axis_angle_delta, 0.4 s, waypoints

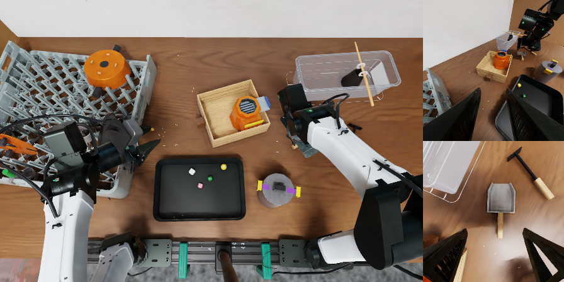R 340 -241 82, 27 -40 -88, -87 -49 -5, 89. L 279 187 208, 57 -73 -38, -79 -62 1, 39. Camera 64 35 789, 33 1 -94, 1 -100 0

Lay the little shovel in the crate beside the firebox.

right position: -0.7 -1.0 -0.6; rotation: -0.83 0.47 -0.30 3.2; gripper: 9.0
left position: 0.0 0.0 0.0; gripper: 4.0
